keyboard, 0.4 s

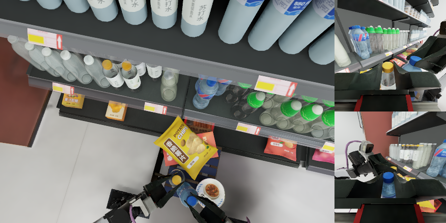R 81 796 -109, -70 -40 59, 64 -2 76, 30. L 38 812 -44, 78 -39 49, 53 -1 -85, 33. Camera 1262, 0 97 23, 100 0 0

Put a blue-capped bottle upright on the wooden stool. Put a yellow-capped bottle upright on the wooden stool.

R> f25 x27 L> f25 x26
